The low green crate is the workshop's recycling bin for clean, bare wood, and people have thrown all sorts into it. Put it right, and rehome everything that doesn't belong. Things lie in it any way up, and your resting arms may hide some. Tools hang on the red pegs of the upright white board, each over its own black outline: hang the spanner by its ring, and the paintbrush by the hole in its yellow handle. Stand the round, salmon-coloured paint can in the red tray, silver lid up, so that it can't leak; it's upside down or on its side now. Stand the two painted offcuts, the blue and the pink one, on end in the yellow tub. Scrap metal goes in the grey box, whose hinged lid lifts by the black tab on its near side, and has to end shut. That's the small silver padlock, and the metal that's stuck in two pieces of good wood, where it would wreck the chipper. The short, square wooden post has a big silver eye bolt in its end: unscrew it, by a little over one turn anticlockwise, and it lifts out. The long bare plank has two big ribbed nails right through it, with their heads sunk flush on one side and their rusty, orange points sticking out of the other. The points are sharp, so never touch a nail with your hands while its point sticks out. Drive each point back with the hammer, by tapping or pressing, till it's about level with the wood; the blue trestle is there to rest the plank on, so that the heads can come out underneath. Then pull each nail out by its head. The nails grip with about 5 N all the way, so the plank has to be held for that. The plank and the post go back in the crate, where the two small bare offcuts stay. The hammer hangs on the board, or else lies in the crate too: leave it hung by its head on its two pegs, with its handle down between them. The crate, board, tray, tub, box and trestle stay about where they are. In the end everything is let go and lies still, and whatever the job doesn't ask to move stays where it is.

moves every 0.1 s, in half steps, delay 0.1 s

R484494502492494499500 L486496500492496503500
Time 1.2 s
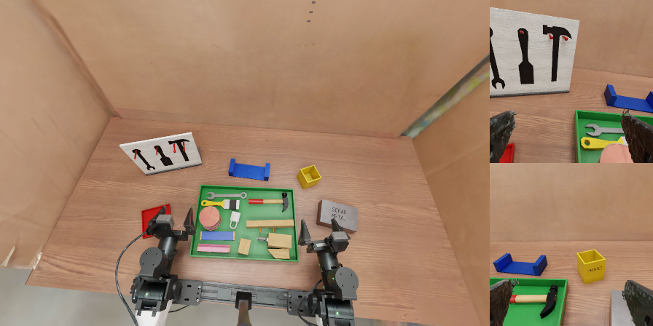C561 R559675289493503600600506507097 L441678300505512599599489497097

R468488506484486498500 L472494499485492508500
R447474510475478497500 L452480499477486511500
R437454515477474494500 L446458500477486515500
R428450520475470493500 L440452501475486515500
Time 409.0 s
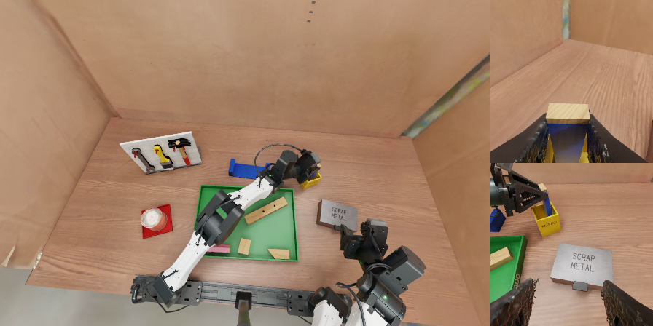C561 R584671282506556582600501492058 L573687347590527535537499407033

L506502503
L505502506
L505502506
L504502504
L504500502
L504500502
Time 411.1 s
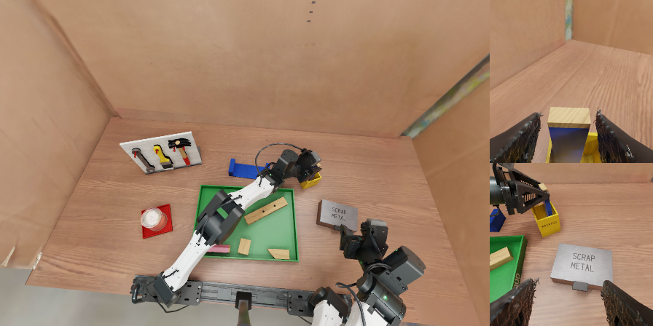C561 R584671282506556582600501492058 L574687348589527537539499408051

L500506496
L500506496
L485482492
L469458489
L454440481
L445408478
L439394477504500500500
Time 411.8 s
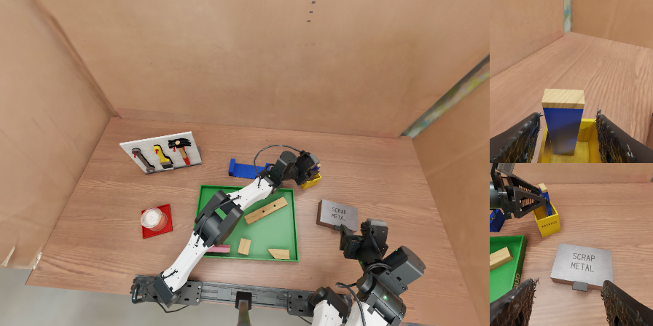C561 R584671282506556582600501492058 L571689346588531536538498408051

L433406477502500504500
L432448465500500516500
L434486451497500527500
L434510445498502532500
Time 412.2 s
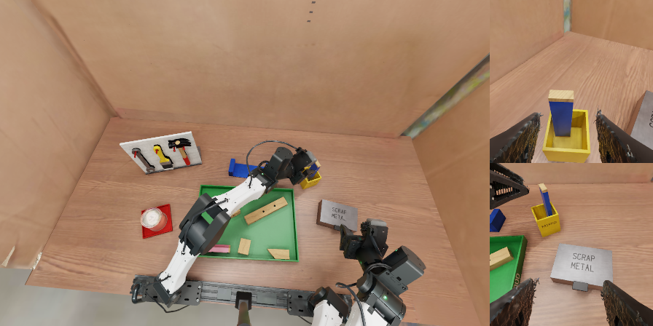C561 R584671282506556582600501492058 L563680340586538535538498408051

L430512449500500534500
L441500460503500526500
L443494458505502524494
L440496450503504526494
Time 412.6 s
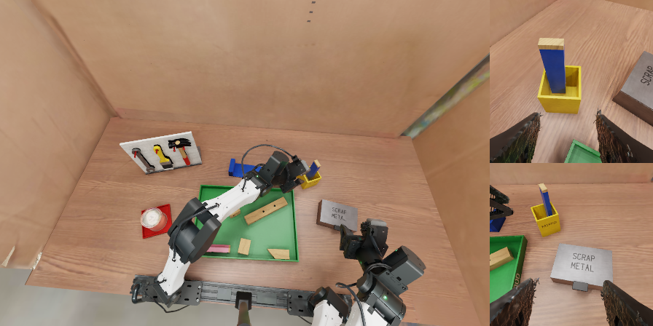C561 R584671282506556582600501492058 L553687333576556532538500408050

L442500448501506526500
L440498448503508524500
L436500447501508524500
L434502445501508526500
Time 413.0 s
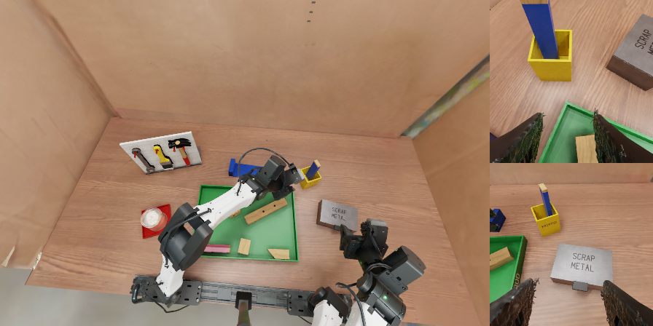C561 R584671282506556582600501492058 L544691325566570527535503406046

L434498445501508524500
L431500441501510524500
L431500441499510524500
L429500439499512524494
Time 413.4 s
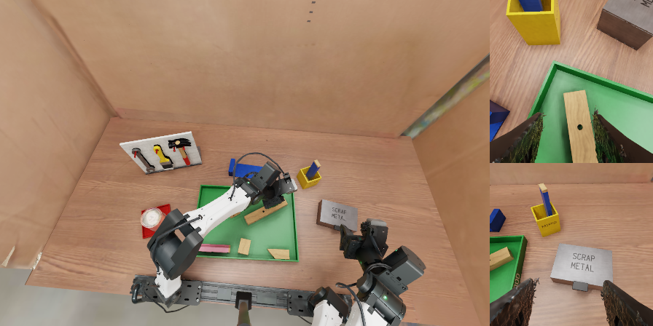C561 R584671282506556582600501492058 L533695316555581521530504405046

L429500439499512524494
L429502439499512524500
L429500439498512522500
L427500440496512523500
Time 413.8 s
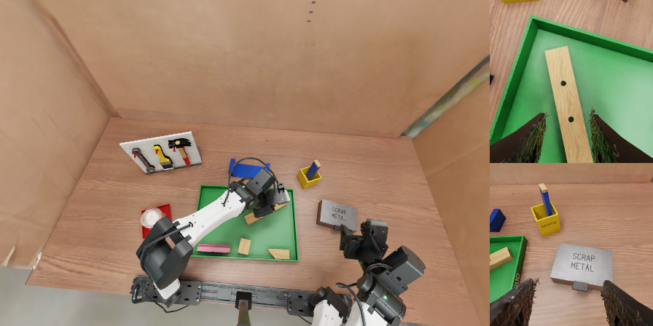C561 R584671282506556582600501492058 L522697306543589514524503403041

L425500438496514523500
L427500440496514523500
L427500438494514521500
L427500440494514521500
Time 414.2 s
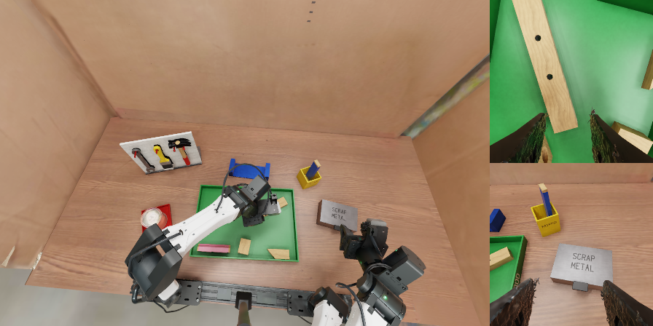C561 R584671282506556582600501492058 L511699296530595506517501402041

L425498438494516521500
L425498438494516521500
L425498438494516521500
L425498440492516521500
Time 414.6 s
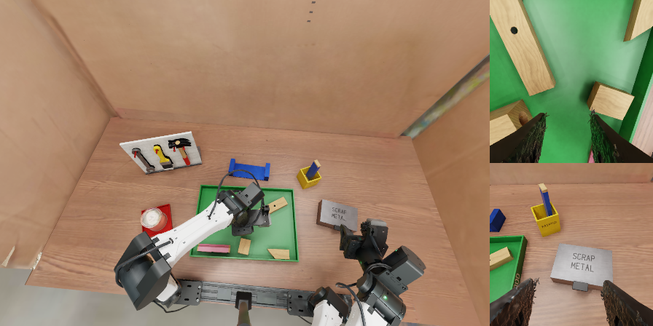C561 R584671282506556582600501492058 L499699287517599498510497401041

L425498440492516519500
L430498445492514517500
L449498459495512511500
L458506464497510508500
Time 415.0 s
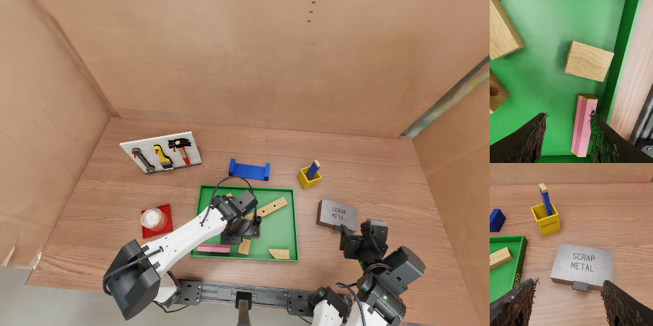C561 R584671282506556582600501492058 L489699278505600492504492400041

L460512464497508508500
L460514462495508509500
L464510468497506508500
L473506475496506504500
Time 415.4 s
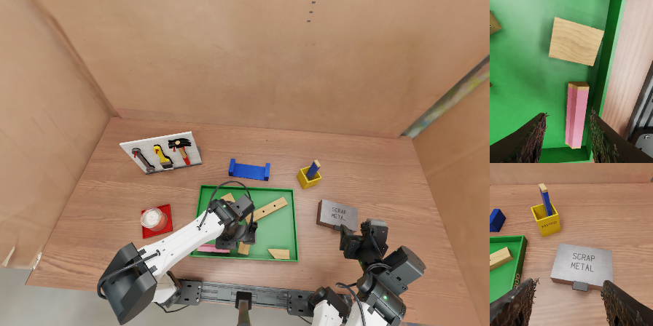C561 R584671282506556582600501492058 L484701274500599490500490401041

L480510480
L484514484
L484518484
L488518485
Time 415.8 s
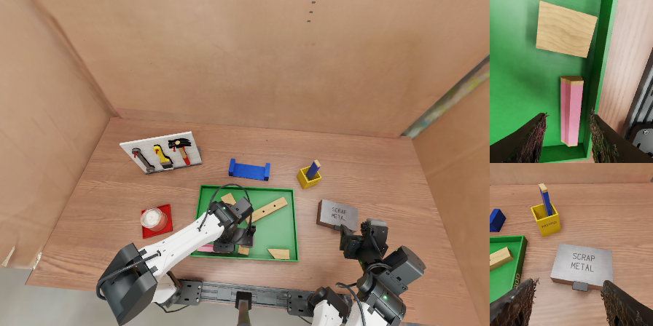C561 R584671282506556582600501492058 L482703272498599488498488401041

L491514487
L493508493
L498506496
L496504496
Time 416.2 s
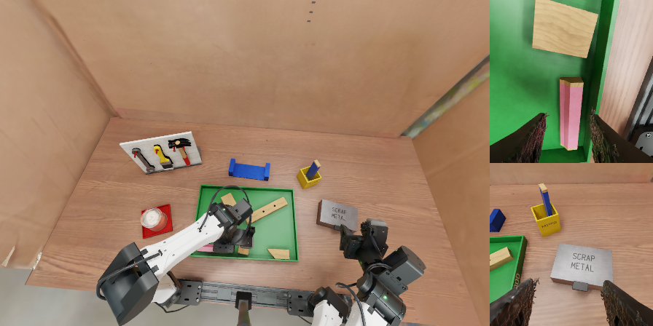C561 R584671282506556582600501492058 L482704272498599488498488401041

L496504496
L496504496
L496504496
L495504494
L495504494
L493504495
L493504495
L495504494
L493504495
L493504495
L493504495
L493504493
L493504493
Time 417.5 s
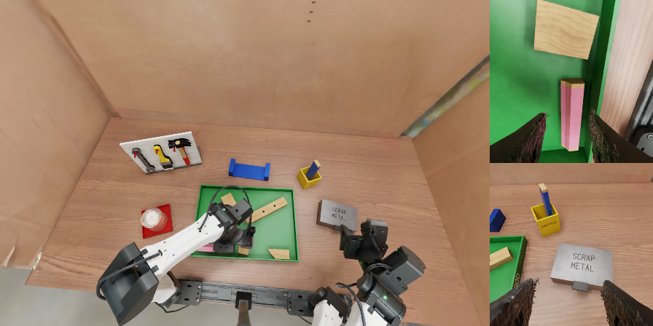C561 R584671282506556582600501492058 L482704272498599488498488401041

L496502496
L498500496
L498500496
L498500496
L498500496
L498500496
L498500496
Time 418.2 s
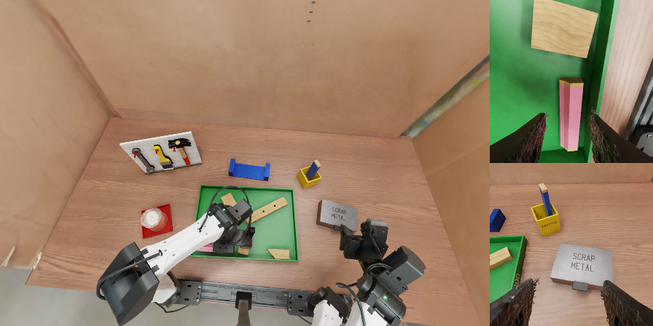C561 R584671282506556582600501492058 L482705272498599488498488401041

hold
hold
hold
hold
L504512498502498496500
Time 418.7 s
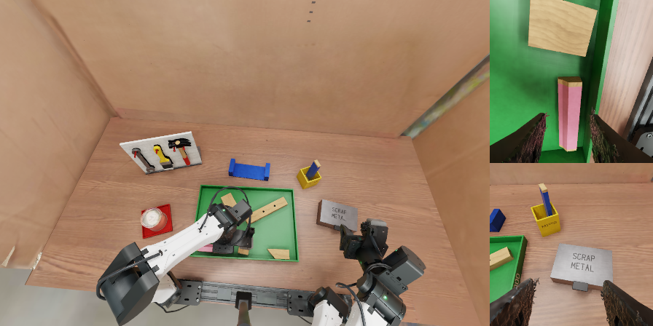C561 R584671282506556582600501492058 L481705271498599488498488401041

L508526497502496496500
L503540492
L501544488494498501500
L498540486492498503500
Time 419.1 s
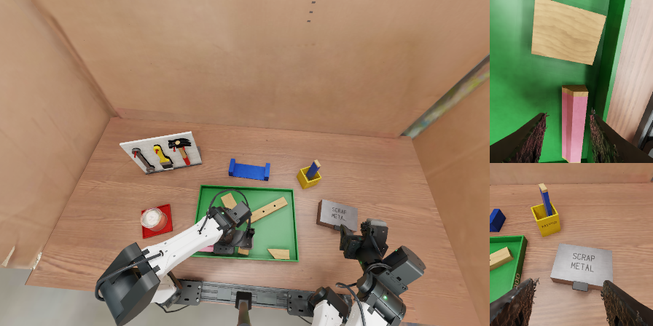C561 R584671282506556582600501492058 L482709272501600491498491400041

L498538484492498505500
L498534486492500503500
L498532486492500503500
L498528486492500503500
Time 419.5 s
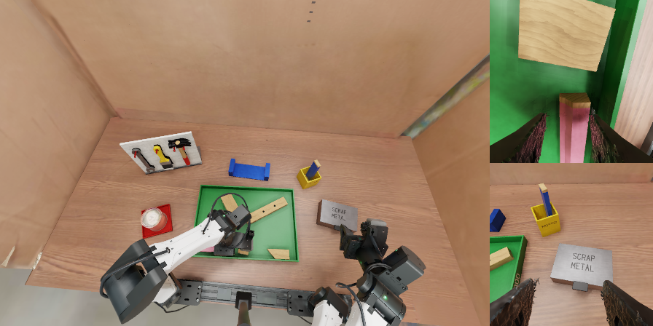C561 R584671282506556582600501492058 L482714271501600490498490400041

L498524486492498503500
L496524484492498503500
L496522484492500503500
L499514488492500503500
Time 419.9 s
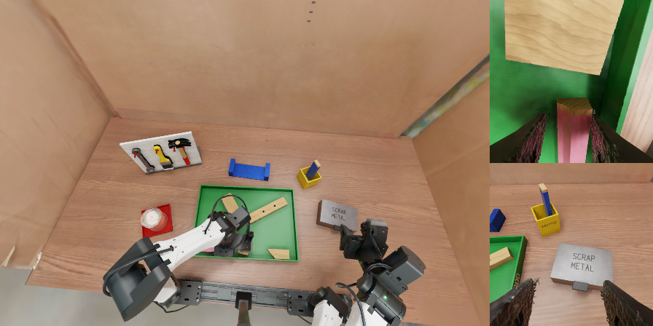C561 R584671282506556582600501492058 L482717271500599490498490401041

L501506492494502503500
L503506494
L503504494
L503504494
L503504494
L503506494
L504504496
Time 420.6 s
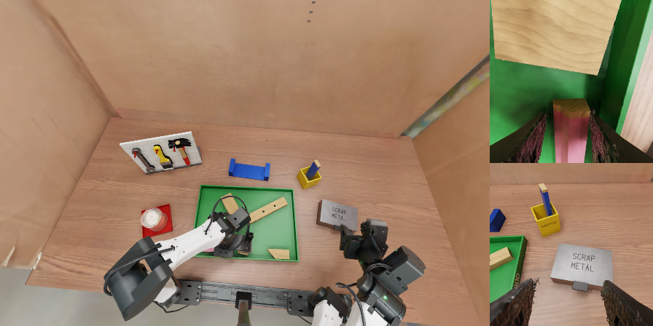C561 R584671282506556582600501492058 L482717270500599489497489401041

L504504496
L504502498
L504502498
L504502498
L504502498
L504502498
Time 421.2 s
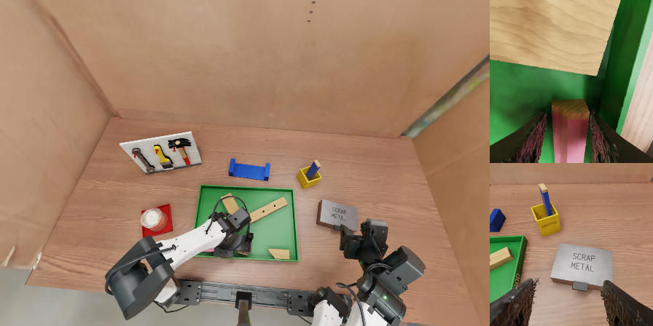C561 R584671282506556582600501492058 L481718270499599489497489401041

L504500500
L506498501
L506498501
L506498501
L506498501
L506498501
L504498502
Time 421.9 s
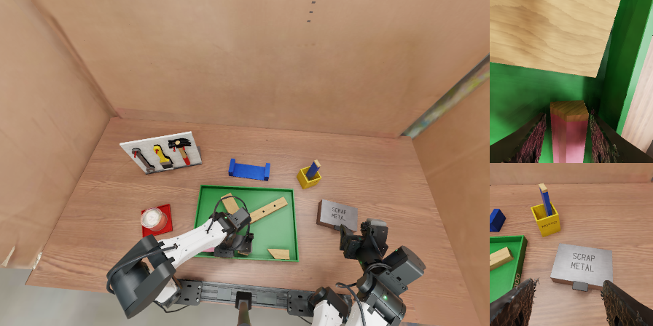C561 R584671282506556582600501492058 L482718270499599488497488401041

hold
hold
hold
L502500502
L500502502
L500502502
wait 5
L498498500
L498492500
L500492500500500500460
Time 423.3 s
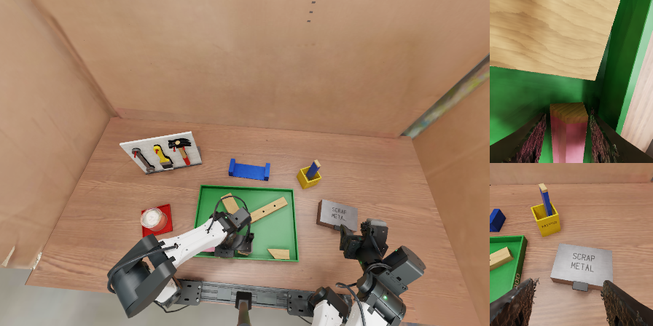C561 R584671282506556582600501492058 L482718269499599487497487401041

L500494502502500500460
L500494502502500500470
L500496502502500500470
L500496502502500500470
L500494502
L500494502
L500496502
L500496502
L500496502
L500496502
L500496502
L500496502
L500496502
L500496502
L500496502
L500496502
L500496504
L500496504
L500496504
hold
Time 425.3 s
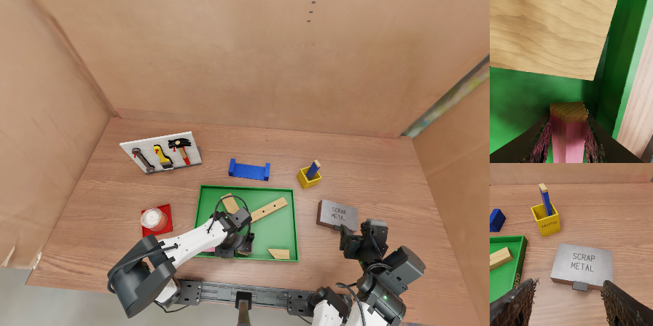C561 R584671282506556582600501492058 L482717269499599487497487401030

hold
hold
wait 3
L500478502
L502454504500498498490
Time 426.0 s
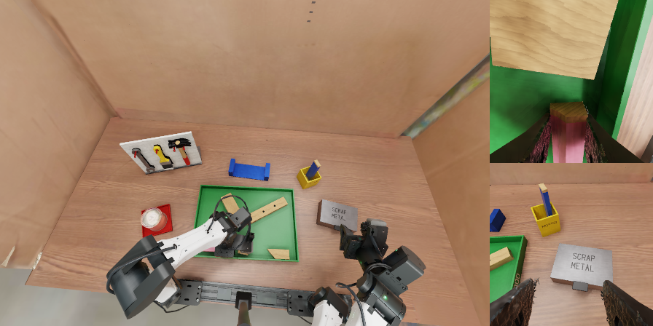C561 R584671282506556582600501492058 L482717269499599487497487401030

L507432509
L511420511503498494490
L525428521505496491490
L538436532509492489490
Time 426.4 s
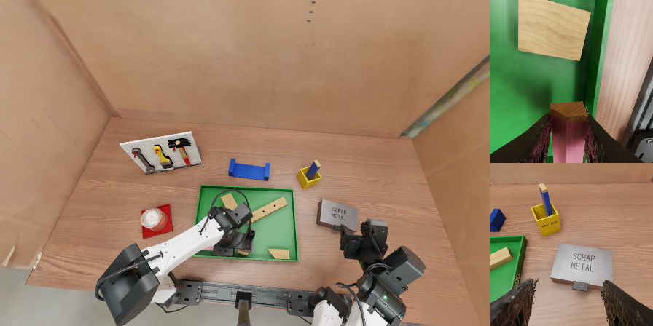C561 R584671282506556582600501492058 L482705270499599488497488401030

L551456543510488485490
L558472548512486483490
L562484551512486483490
L551496539507490487490
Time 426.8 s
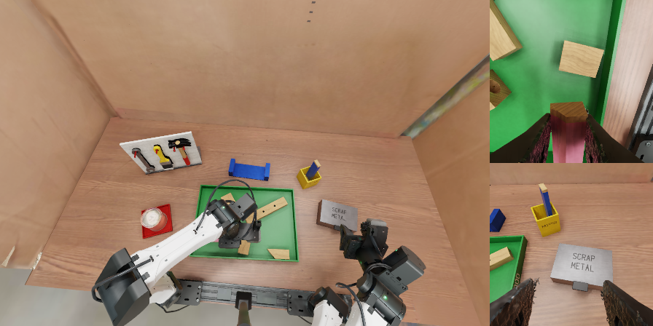C561 R584671282506556582600501492058 L491695278509600497500497400030

L550498537505490487490
L555494542506488485490
L568488551508486481490
L568486553508486479490
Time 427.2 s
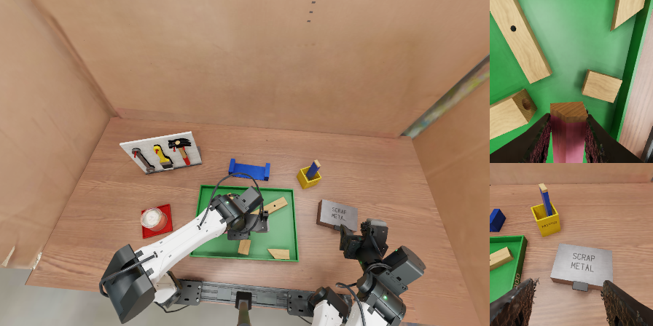C561 R584671282506556582600501492058 L499692285518598505505504400030

L570488551508486479490
L568488549506486479490
L570488549506486477490
L572488548506486477490
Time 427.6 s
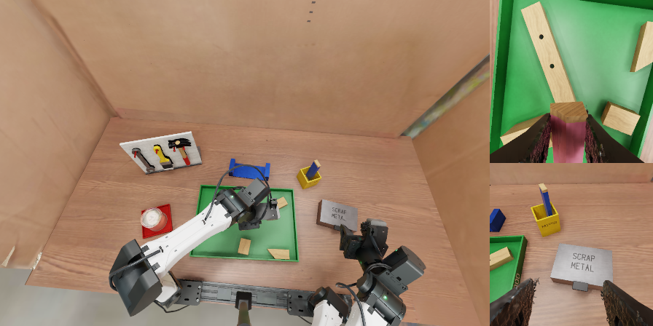C561 R584671282506556582600501492058 L510687295530594515513512402030

L572488548504488477490
L574490546503488475490
L576490548503490473490
L573492544503490475490
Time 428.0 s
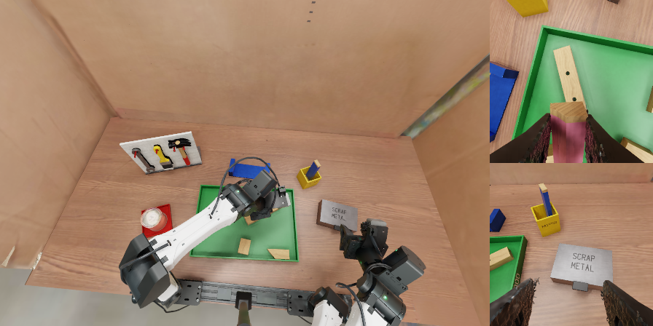C561 R584671282506556582600501492058 L521682304541588525522517404030

L574492546503490473490
L576492546503490473490
L571494542501492474490
L573494542501492472490
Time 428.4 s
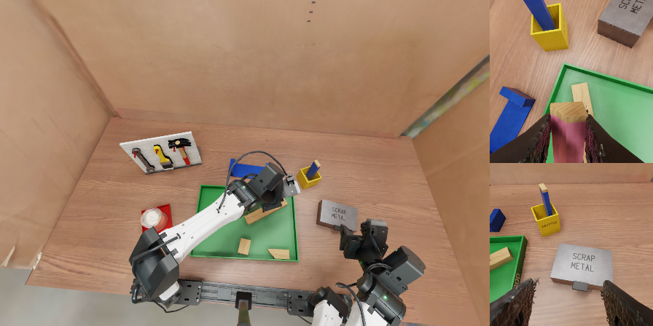C561 R584671282506556582600501492058 L531678314552579534531520407030

L575494544503492470490
L569498541501494472490
L569500539501494472490
L573498540501494470490
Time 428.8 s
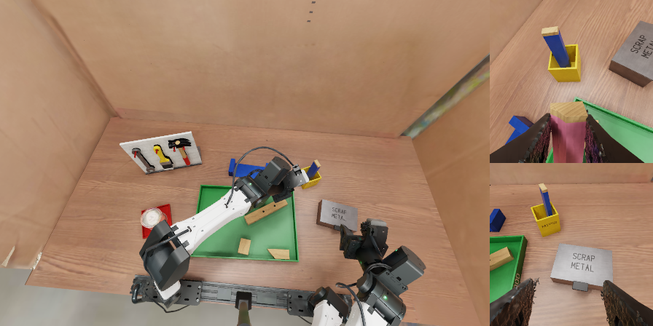C561 R584671282506556582600501492058 L542673322562566542539520410030

L564500533499496474490
L564500533499496470490
L569496539502496466490
L555504528499498474490
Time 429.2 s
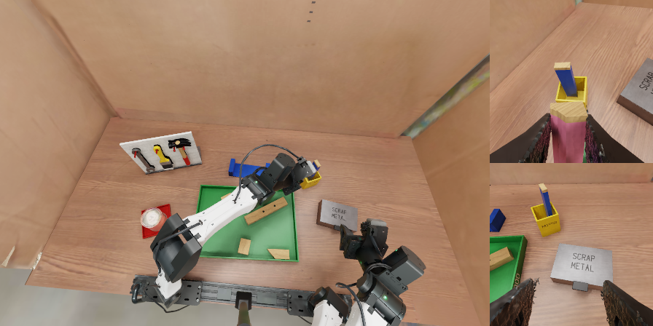C561 R584671282506556582600501492058 L551668330571552548546518413030

L555508526499500472490
L562500531502500466490
L566496535504500459490
L562502529502502460490
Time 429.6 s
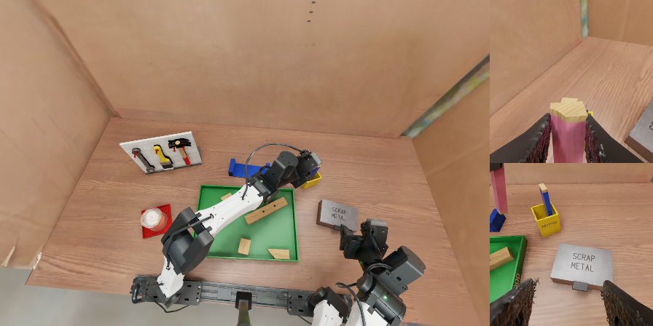C561 R584671282506556582600501492058 L560663337578533553552514416030

L557506524500504460490
L552508518500506460490
L542528511496506468490
L531550505495506476490
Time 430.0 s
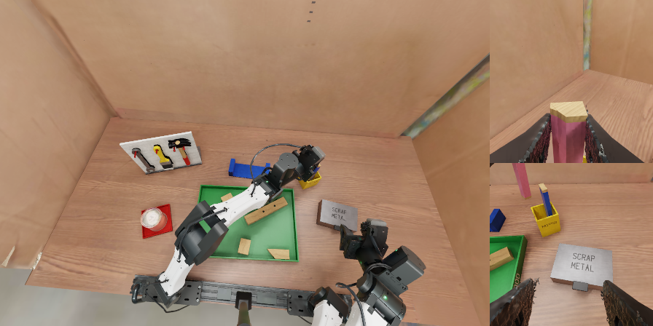C561 R584671282506556582600501492058 L567658342583509556555506417030

L522564500492506487490
L518570496492506497490
L513568492490506501490
L509546491492506503490
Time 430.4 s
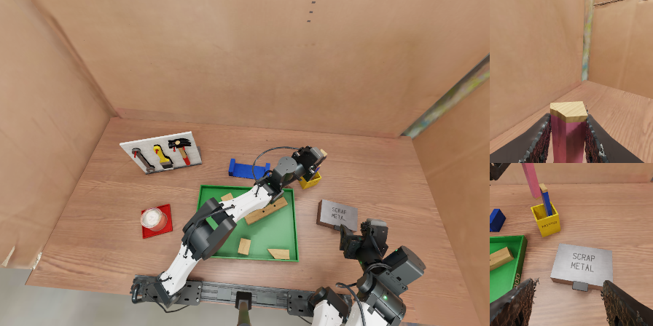C561 R584671282506556582600501492058 L569660344583501555555501417030

L505528491494506501490
L505526489496506502490
L503528492496504502490
L503528492496504502490
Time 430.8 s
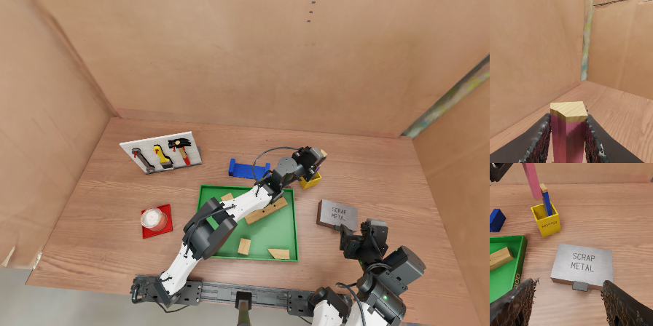C561 R584671282506556582600501492058 L569661344583501555555500417030

L503528492496504502490
L503528492496504502490
L503528492496504502490
L503528492496504502490
L503526492
L503522494
L504516496
L504514496
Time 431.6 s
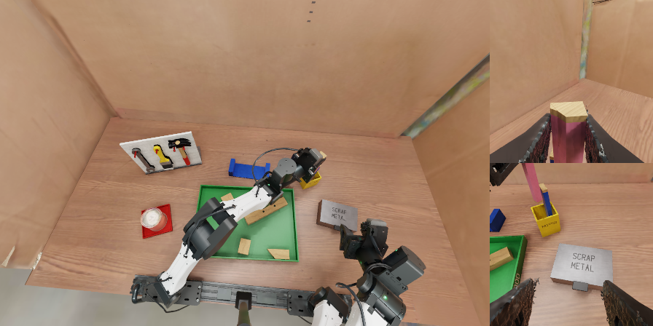C561 R584671282506556582600501492058 L569662343584502554554499416030

L504514498
L504514498
L502512500
L502512500
L502512500
L502512500
L502512500
L502512500
L502512500
L502512500
L502510500
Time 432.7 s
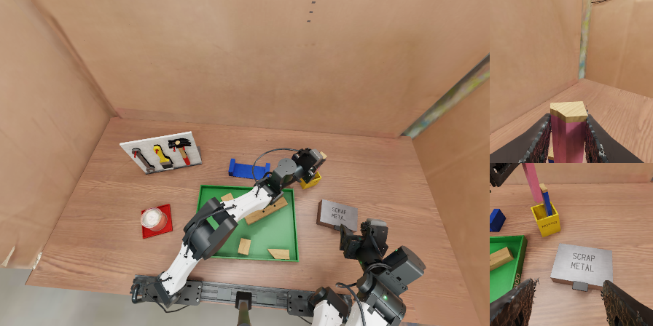C561 R584671282506556582600501492058 L569663342584502554554499416030

L500508500
hold
hold
hold
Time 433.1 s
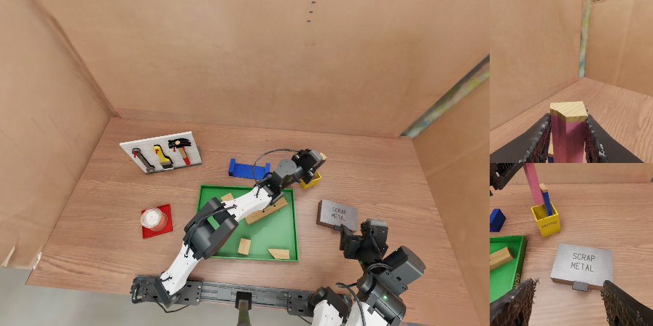C561 R584671282506556582600501492058 L569664342584503554554499416030

hold
L495506507502502500490
L489512513
L487524511502506500490
L489532509502508500490
L485540514
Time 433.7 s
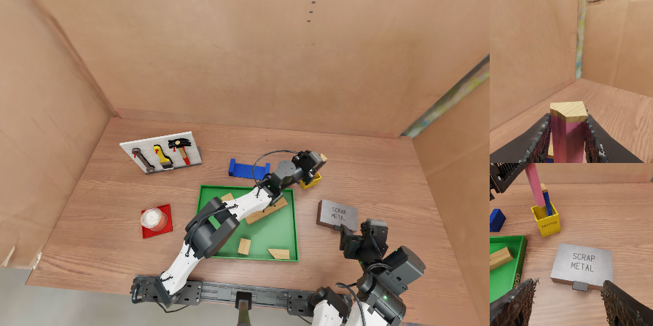C561 R584671282506556582600501492058 L570665341586500551551499414030

L486542516
L486544516
L488544515
L488546515
